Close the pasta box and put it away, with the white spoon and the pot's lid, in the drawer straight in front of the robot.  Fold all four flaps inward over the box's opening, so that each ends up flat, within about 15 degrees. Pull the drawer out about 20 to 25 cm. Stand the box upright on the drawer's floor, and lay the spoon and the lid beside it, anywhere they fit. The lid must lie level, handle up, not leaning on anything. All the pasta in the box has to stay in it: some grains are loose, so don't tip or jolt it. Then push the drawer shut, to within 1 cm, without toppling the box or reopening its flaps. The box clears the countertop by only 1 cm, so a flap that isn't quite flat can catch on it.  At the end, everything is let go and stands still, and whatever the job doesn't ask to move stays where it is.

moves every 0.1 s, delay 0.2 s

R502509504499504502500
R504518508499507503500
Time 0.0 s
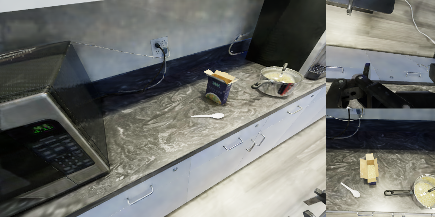C542 R562539281485597479421475443087e655468208

R507531513498513505500
R509539516496517507500
R509536514496516507500
R510537514495517508500
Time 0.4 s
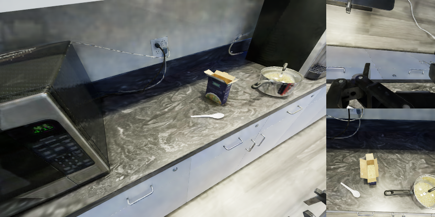C542 R563544284481596480419473448087e655468208

R509538515495518508500
R508537515496518508500
R509539516495518507500
R509541517495518507500
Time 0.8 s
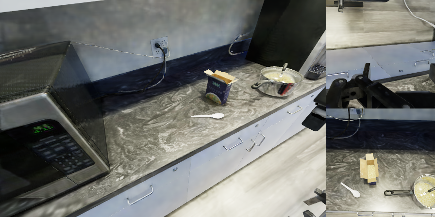C542 R566556289472594480414466463087e655468209

R509539516495518507500
R510540517494518507500
R510541518494518507500
R510539518495517506500
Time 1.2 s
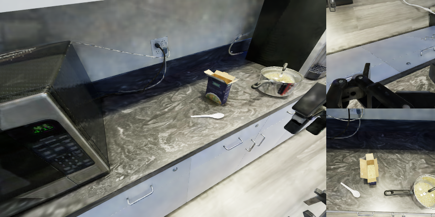C542 R569569295461590482411458483087e653467212

R510541519495517506500
R510542520495517506500
R510541520495516505500
R511543520495516505500
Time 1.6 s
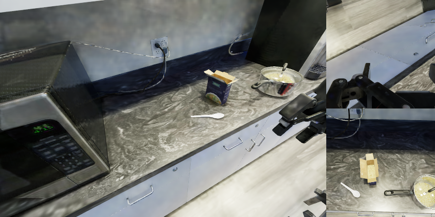C542 R571580299454587484412453499087e650465218

R510544521494517504500
R509542519495516504500
R508543520495517503500
R508544521495517503500
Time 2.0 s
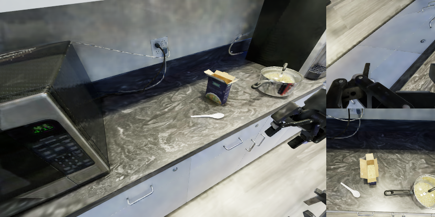C542 R575593306447584488416449519087e644464229

R507542521496516502500
R507543524496516502500
R507544525496517502500
R507542525496516502500
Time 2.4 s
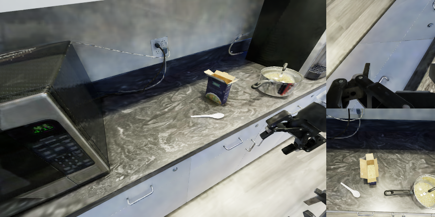C542 R578606310443582494423448537087e637465241

R508544526496517501500
R508546527497518501500
R508543526497517501500
R510545526497517502500
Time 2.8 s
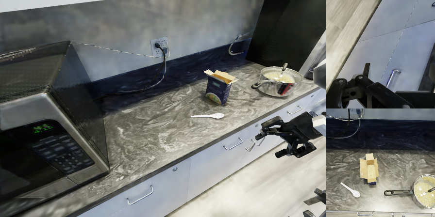C542 R580616314440580499431449551087e629467252

R511545527497518502500
R510542526498517503500
R509538524498515504500
R507533522498513504500
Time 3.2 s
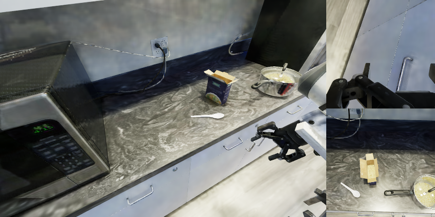C542 R582630320440580508443450566087e621474265

R506527520499511504500
R505522518500510503500
R504517516500508503500
R504513514501507503500
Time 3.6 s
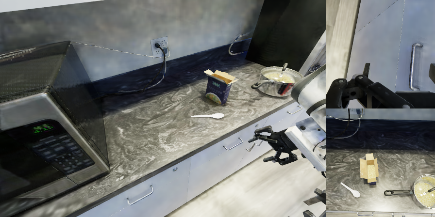C542 R584639324439579513452451573087e616480273

R503510512501506503500
R503509511501506503500
R503508510501505502500
R503508510501505502500
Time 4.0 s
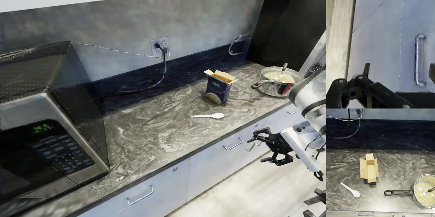C542 R585643326439578516457452576087e615484277

R503507510501504502500
R502504508501503502500
R502502507501502502500
R501500506502502502500
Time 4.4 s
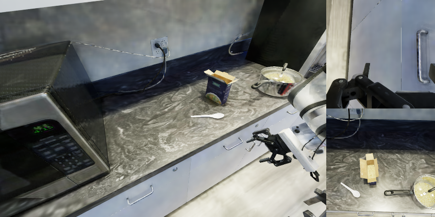C542 R586645327440578517460452578087e614485279

R501499506502502502500
R501499505502502502500
R501499505
R501499505
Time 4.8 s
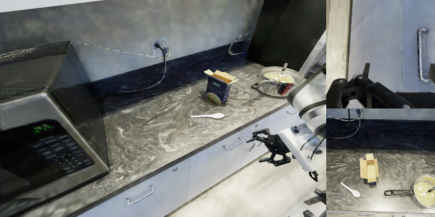C542 R586645328439578517461452578087e614486279

R501499505
R501499505
R502499504
R502499503
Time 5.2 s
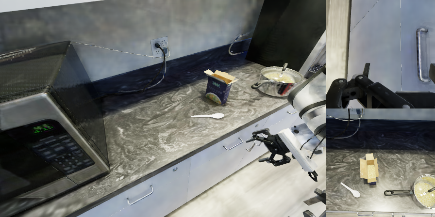C542 R585645328439577518461451578087e614486280

hold
hold
hold
hold
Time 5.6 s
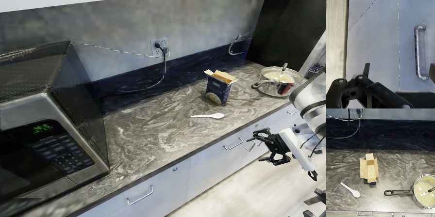C542 R586645329438576519462450578087e614486280

R488506507
R476512514
R473515515
R472523512
R475529508
R481530503498500498500
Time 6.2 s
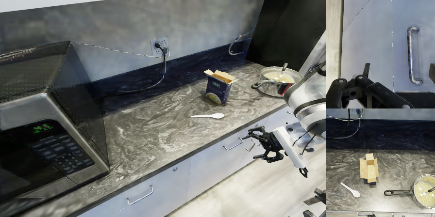C542 R580647334437575521463448577087e612489282

R487530500498500498500
R493523495
R496516492
R500509486
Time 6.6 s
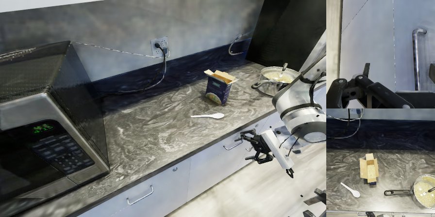C542 R577653335438576520464449578087e608494285

R503505480
R508501468497499498500
R513498457494499497500
R513498458493498497500
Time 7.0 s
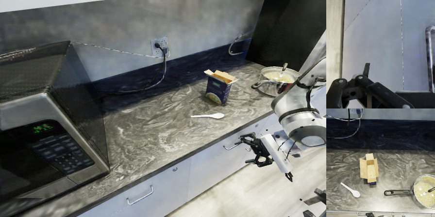C542 R577657333438576520464449578087e607497287

R518497449492498496500
R521496442491498495500
R521496443491498495500
R523495438490497495500
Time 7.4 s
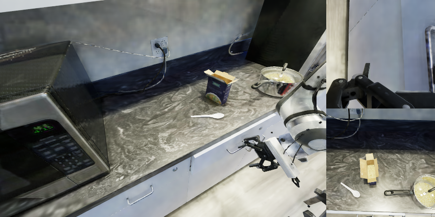C542 R581657326439577519464452580088e608495286

R524495436490497495500
R520495444492496495500
R520493446493496496500
R519491448495496496500
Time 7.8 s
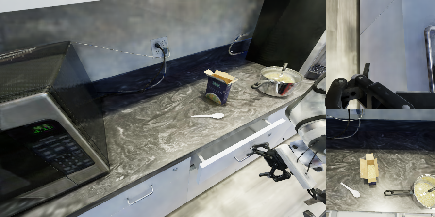C542 R586656314441580515464458583088e609492284

R517474454495496497500
R514457459495496497500
R508446470499491492500
R501440481503487488500
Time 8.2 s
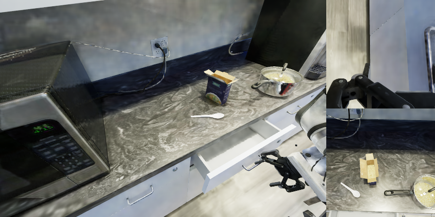C542 R590655306443581511462461584088e611489281

R496438489507484485500
R492439492508483483500
R493443495508482482500
R495446499509481482500
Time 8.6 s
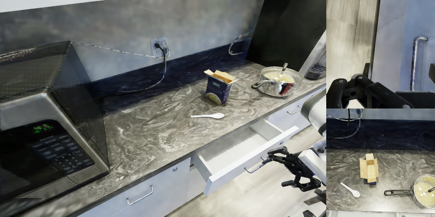C542 R592643303451587508448463577088e615478269

R495452506508480482460
R494457512506480483460
R491463520505480483460
R488467526505479483460
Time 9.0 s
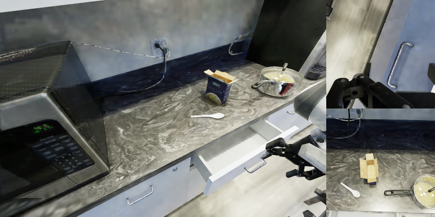C542 R589629305468595506425471560074e620470255

R485471532504478483470
R482472539504476482480
R479474544503474482490
R476475549501472482500
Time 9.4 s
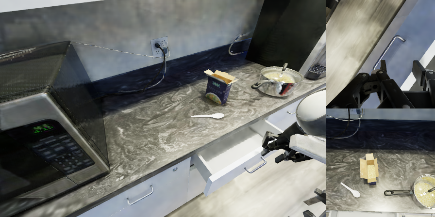C542 R587624311478598503414479546040e623468251

R477485549500471482500e487509518
R480497547500472484500
R486521534500475488500
R492540521500478492500
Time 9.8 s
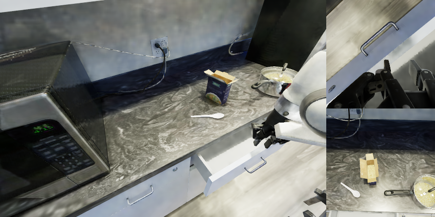C542 R581618321492600500403492521034e624469253

R495550511500479495500
R499543500501477497500
R501533492502476499500
R502516487502478501500
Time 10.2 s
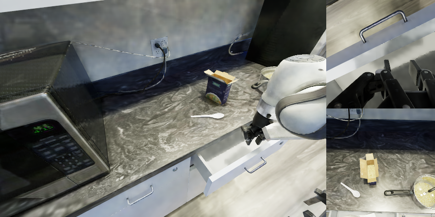C542 R580629326501600498400501497034e615474262

R502503484502481501500
R507496474502483501500
R513494464501483501500
R519493452501485500500
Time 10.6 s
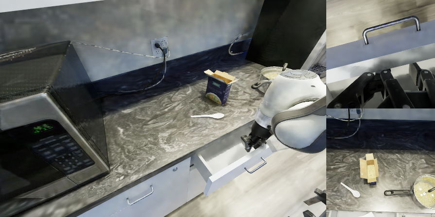C542 R581635324501600499402500478034e613477265

R523492444500487500500
R524492442500489500500
R520491449500491500500
R517491456500492501500
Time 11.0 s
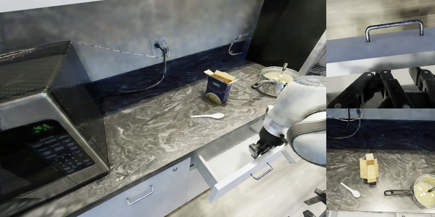C542 R586635314501600500406501467034e615474262

R513490463501493501500
R509490470501494501500
R507490474501494501500
R505490478501495501500
